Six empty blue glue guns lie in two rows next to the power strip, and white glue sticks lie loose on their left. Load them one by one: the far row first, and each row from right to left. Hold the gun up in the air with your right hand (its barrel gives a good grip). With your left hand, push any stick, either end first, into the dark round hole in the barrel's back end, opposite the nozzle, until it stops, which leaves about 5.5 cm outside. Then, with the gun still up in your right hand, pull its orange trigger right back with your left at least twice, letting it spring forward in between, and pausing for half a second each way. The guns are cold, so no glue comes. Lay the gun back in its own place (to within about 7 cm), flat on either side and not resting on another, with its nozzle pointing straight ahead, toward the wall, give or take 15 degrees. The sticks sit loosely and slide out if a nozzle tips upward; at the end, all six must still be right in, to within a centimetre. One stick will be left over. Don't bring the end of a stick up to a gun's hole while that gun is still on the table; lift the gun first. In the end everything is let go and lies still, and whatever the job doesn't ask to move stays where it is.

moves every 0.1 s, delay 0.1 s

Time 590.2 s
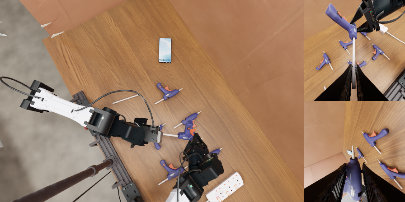C578 R550699256512560579466577447031 L508687259570571493487503401006

hold
hold
L501501502499500500508
L503503503
L505504503
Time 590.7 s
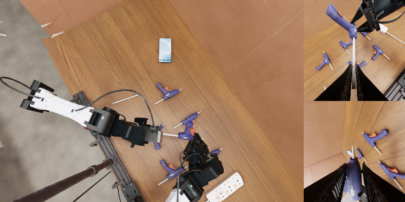C578 R550699256512560579466578447031 L509687260571570492487502401006

L505505501
L509507500
R499502499 L512508499
R499502499 L512509500
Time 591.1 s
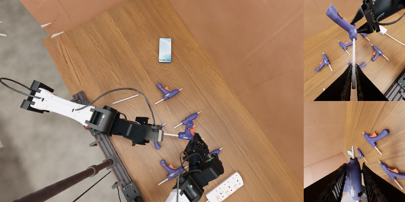C578 R550698256512559579467578447031 L511687260571570491486501401006

R499502500 L511507500
R499502500 L511506500
R499502499 L512506499
R499502499 L512506499
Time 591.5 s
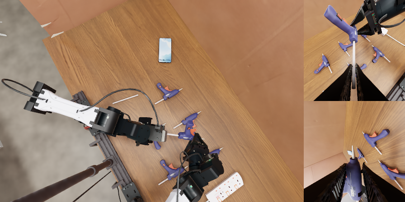C578 R550698256513560579467578447031 L514687259571570491486502401006

R499502500 L511506499
R499502500 L510506500
R499502500 L508505500
R499502500 L506505500
